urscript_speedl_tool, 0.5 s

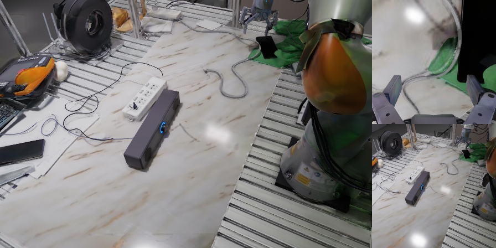R 254 666 1086, -15 98 -16, 99 15 -1, 88. Camera 750, -4 74 67, 100 5 0

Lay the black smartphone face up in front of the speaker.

speedl(in_tool([0.138, 0.121, 0.052, -0.26, 0.18, -0.09]), a=5)
rq_move(0)
